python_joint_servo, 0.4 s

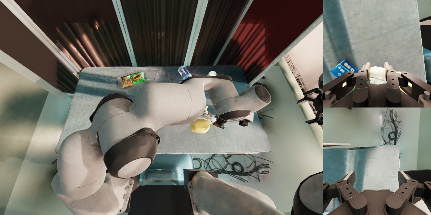R joints -13 -9 -34 -123 -7 116 1, 338 -638 318, -2 -3 -100, -100 -1 2, 85. L joints -32 36 -34 -94 26 116 -14, 344 -311 151, 2 12 -99, -96 28 2, 28. Camera 108 -22 864, 40 3 -92, 3 -100 -2
right.servo_j([-0.220, -0.152, -0.595, -2.144, -0.126, 2.022, 0.012])
right.gripper.move(0.085)
left.servo_j([-0.561, 0.633, -0.590, -1.633, 0.458, 2.028, -0.240])
left.gripper.move(0.028)

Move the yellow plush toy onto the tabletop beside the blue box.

left.servo_j([-0.730, 0.880, -0.506, -1.327, 0.532, 1.964, -0.255])
left.gripper.move(0.000)
